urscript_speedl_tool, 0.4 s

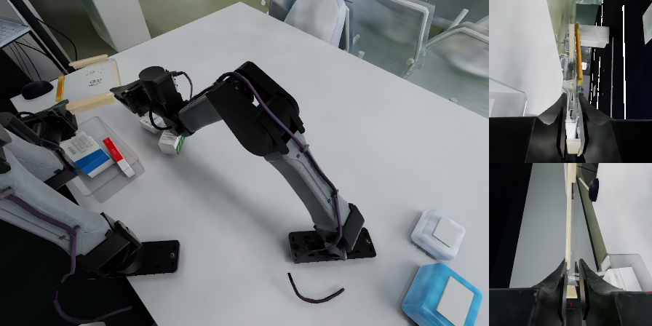R -342 406 478, -79 10 61, 6 100 -7, 14. L -466 410 422, -39 11 91, -7 -99 9, 14. Camera 552, 2 85 53, 100 -3 0

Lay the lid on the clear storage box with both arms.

speedl(in_tool([-0.076, 0.003, -0.083, 0.00, 0.00, -0.01]), a=5) # right
rq_move(255) # right
speedl(in_tool([0.025, 0.001, -0.109, -0.01, -0.01, 0.00]), a=5) # left
rq_move(255) # left
